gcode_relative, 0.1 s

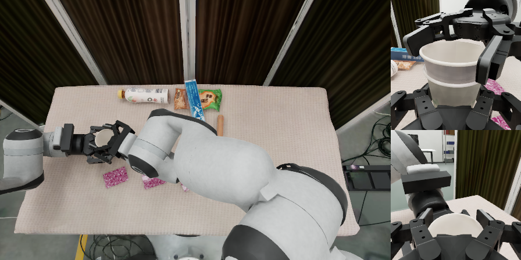R 490 336 163, 38 89 -23, 92 -38 3, 68. L 484 301 96, 13 -97 -22, -99 -14 0, 55. Camera 214 4 914, 39 1 -92, 6 -100 1

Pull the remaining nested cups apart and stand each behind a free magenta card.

T1 G91 G1 X0.1 Y0.3 Z2.7
